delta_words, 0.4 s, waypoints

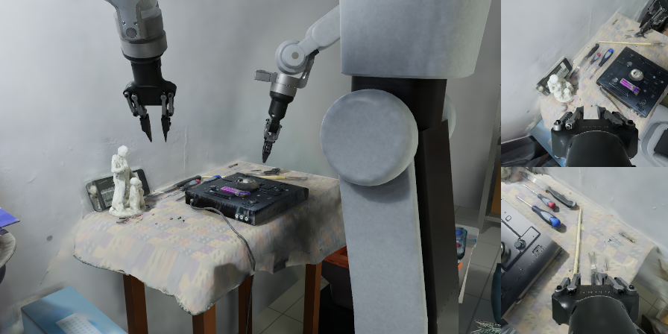R 40 297 1143, -26 96 -5, -1 5 100, 35. L -183 162 789, -1 91 42, 100 0 3, 28. Camera 352, 0 27 96, 100 0 0

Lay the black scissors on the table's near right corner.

R right 15 down 17 away 14 tipaway 3 ccw 10 close 1 L right 0 tipaway 0 open 1
